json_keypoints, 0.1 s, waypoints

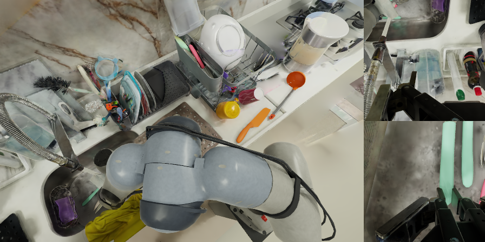R 422 124 57, 0 10 -100, 94 34 3, 16. L 346 352 594, 48 2 -88, 2 100 3, 87. Camera 131 -47 1014, 36 -26 -90, -58 -81 0
{"right": {"points": [422.6, 112.6, 176.8, 405.1, 118.3, 56.8, 439.0, 130.5, 57.9]}, "left": {"points": [287.8, 350.1, 699.5, 346.7, 405.7, 596.0, 344.6, 298.3, 592.8]}}

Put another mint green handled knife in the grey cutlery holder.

{"right": {"points": [421.3, 109.7, 183.9, 411.2, 121.6, 64.5, 430.3, 128.2, 65.3]}, "left": {"points": [287.8, 350.1, 699.5, 346.7, 405.9, 596.0, 344.6, 298.2, 592.9]}}
